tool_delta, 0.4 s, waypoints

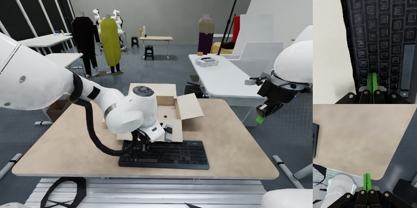R 452 361 366, 0 100 0, 94 0 34, 0. L -45 541 348, 0 100 6, -4 6 -100, 3. Camera 574, 1 61 79, 100 -2 0

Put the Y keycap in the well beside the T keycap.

R500500500500500500501 L510398407497500512522
